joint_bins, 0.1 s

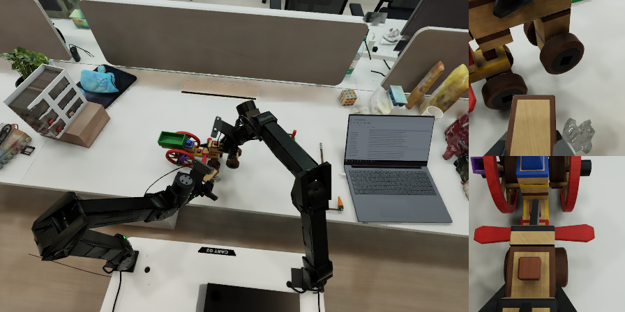R joints 30 124 111 -49 -31 -47, 407 35 123, 6 65 -75, 100 -9 0, 31. L joints -45 80 28 22 -13 -7, 296 65 78, 75 -44 -50, -50 -86 0, 31. Camera -101 -41 888, 52 3 -85, 9 -100 2

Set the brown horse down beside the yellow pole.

128 128 127 128 128 129 0 128 128 128 128 128 128 0
